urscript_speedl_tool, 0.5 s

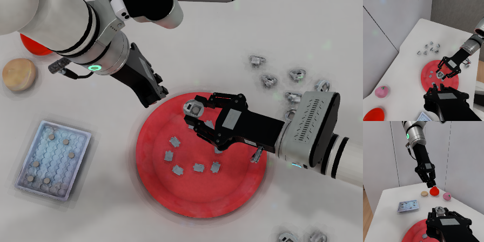R 26 626 260, -85 31 43, 45 0 89, 31. L -35 556 270, 34 93 15, 41 0 -91, 15. Camera 780, 0 93 36, 100 0 0

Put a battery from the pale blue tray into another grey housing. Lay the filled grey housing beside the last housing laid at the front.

speedl(in_tool([-0.084, -0.065, -0.088, -0.02, -0.28, 0.02]), a=5) # right
rq_move(179) # right
speedl(in_tool([-0.092, -0.011, -0.010, 0.02, 0.00, -0.06]), a=5) # left
rq_move(197) # left
